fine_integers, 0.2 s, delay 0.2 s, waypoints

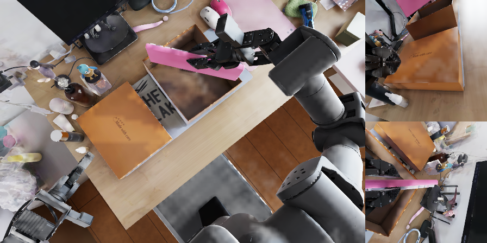R 451 -303 251, 59 48 -65, 62 -78 -1, 26. L 416 172 152, 39 -63 -67, 13 76 -63, 0. Camera 242 -98 898, 10 -8 -99, -62 -79 0
45066,-30350,25069,-24759,-8567,-11340,2596,41618,17194,15227,-204,25391,-9590,0

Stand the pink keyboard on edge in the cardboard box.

45398,-30387,18252,-24693,-8613,-11487,0,41627,17190,15245,-189,25410,-9610,0
